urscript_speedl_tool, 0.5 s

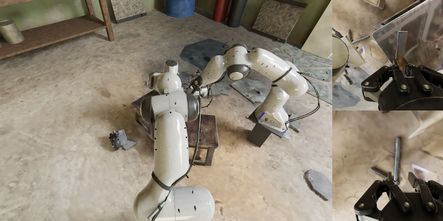R 227 1148 1075, 0 100 0, -58 0 82, 48. L 9 885 951, -7 97 24, -97 -1 -25, 19. Camera 1214, 0 74 67, 100 0 0

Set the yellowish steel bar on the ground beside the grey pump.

speedl(in_tool([0.000, 0.000, 0.000, 0.00, 0.00, 0.00]), a=5) # right
rq_move(116) # right
speedl(in_tool([-0.001, 0.000, 0.000, 0.00, 0.00, 0.00]), a=5) # left
rq_move(234) # left
